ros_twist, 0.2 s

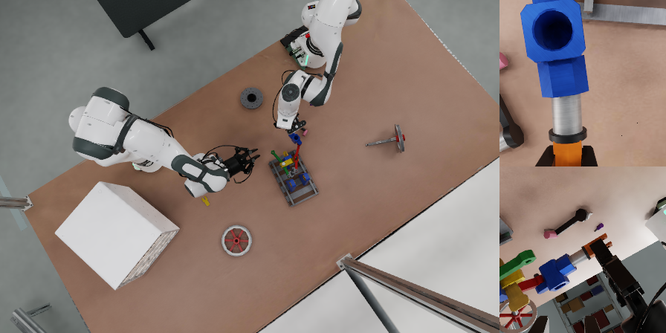R 311 -81 203, -1 93 -37, -87 18 46, 27. L 257 135 114, 6 2 -100, -5 -100 -2, 19. Camera 547 -258 1466, -16 9 -98, 56 83 -1

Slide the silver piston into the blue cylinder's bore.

right_twist: {linear: {x: 0.000, y: 0.000, z: 0.000}, angular: {x: 0.00, y: 0.00, z: 0.00}}
right_gripper: {position: 0.027}
left_twist: {linear: {x: -0.011, y: 0.034, z: 0.001}, angular: {x: 0.01, y: 0.01, z: -0.36}}
left_gripper: {position: 0.000}
